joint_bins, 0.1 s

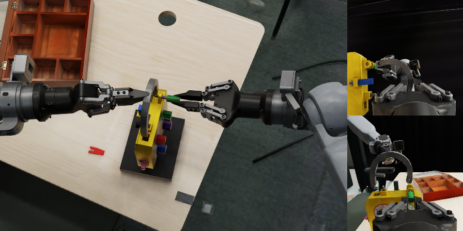R joints -12 71 -30 70 38 -8 -65, 459 179 192, -20 95 -25, 98 19 -5, 13. L joints 121 -1 -52 -102 -132 33 51, 405 220 281, 45 -89 2, -7 -1 100, 13. Camera 108 33 1015, 35 15 -92, 40 -92 0

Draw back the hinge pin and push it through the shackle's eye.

128 127 128 128 128 128 128 0 128 128 128 128 128 128 128 0
